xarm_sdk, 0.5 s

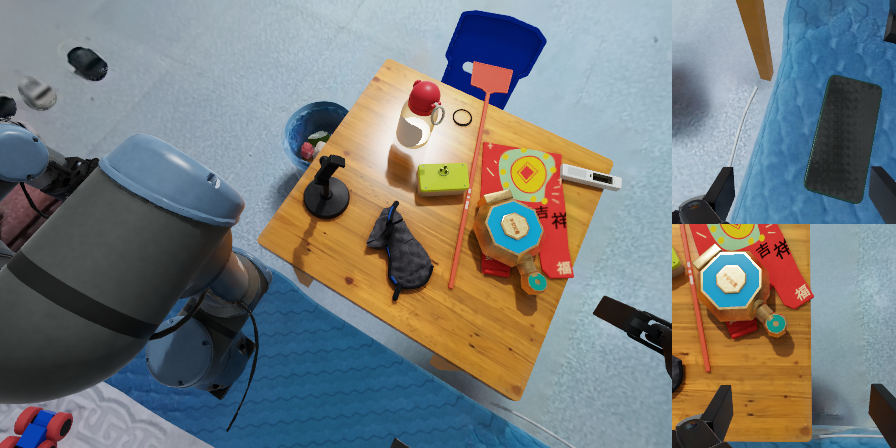R 373 -305 328, 43 0 -90, 2 -100 0, 88. L 151 547 82, 11 -41 -91, -96 -27 1, 88. Camera 128 6 811, 31 19 -93, 52 -85 0
right.set_servo_cartesian([373.5, -304.7, 328.2, 179.8, -25.3, 1.1])
right.set_gripper_position(850)
left.set_servo_cartesian([151.2, 546.9, 82.4, 179.6, -25.2, -73.9])
left.set_gripper_position(850)

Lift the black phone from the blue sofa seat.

left.set_servo_cartesian([97.5, 547.7, -1.0, 180.1, -24.8, -88.9])
